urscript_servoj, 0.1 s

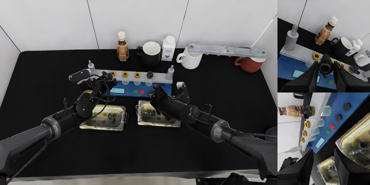R joints 32 84 -41 62 0 28, 329 -96 121, 66 43 -62, -52 -33 -79, 38. L joints -38 93 -53 -59 -20 16, 404 73 161, 85 -31 -43, -5 -86 51, 27. Camera -1 -10 755, 49 -5 -87, -7 -100 2
servoj([0.5519, 1.4576, -0.7149, 1.0809, 0.0024, 0.4843]) # right
rq_move(158) # right
servoj([-0.6709, 1.6185, -0.9221, -1.0216, -0.3432, 0.2852]) # left
rq_move(186) # left

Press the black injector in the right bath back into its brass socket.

servoj([0.4781, 1.4556, -0.7785, 0.8498, 0.2155, 0.8550]) # right
rq_move(155) # right
servoj([-0.7277, 1.6879, -1.0130, -1.1042, -0.5310, 0.5247]) # left
rq_move(255) # left
